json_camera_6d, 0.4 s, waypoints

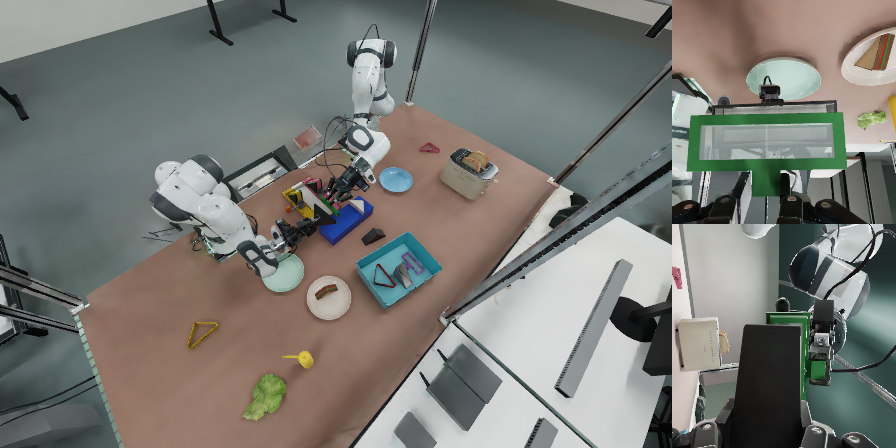R -74 -20 1175, 84 -55 1, -22 -34 -91, 45. L -28 -98 1136, -68 73 10, 64 65 -41, 22. Camera 1204, 0 -55 -83
{"right": {"position": [-0.074, -0.020, 1.175], "rotation": [-0.505, -0.761, 0.407, -0.218, -0.344, -0.913], "gripper": 0.045}, "left": {"position": [-0.028, -0.098, 1.136], "rotation": [0.363, 0.208, 0.908, 0.640, 0.653, -0.405], "gripper": 0.022}}

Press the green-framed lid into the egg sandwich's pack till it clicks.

{"right": {"position": [-0.072, -0.020, 1.175], "rotation": [-0.507, -0.759, 0.409, -0.223, -0.343, -0.912], "gripper": 0.005}, "left": {"position": [-0.028, -0.098, 1.136], "rotation": [0.363, 0.208, 0.908, 0.640, 0.653, -0.405], "gripper": 0.000}}
